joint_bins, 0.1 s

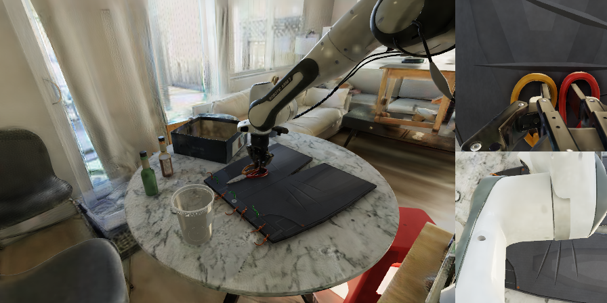R joints -18 42 14 -97 -14 138 -87, 669 -59 30, 0 0 -100, -100 2 0, 27. Camera 112 516 515, 72 -53 -45, -61 -79 -3

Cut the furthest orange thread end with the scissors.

128 128 128 128 128 128 128 0
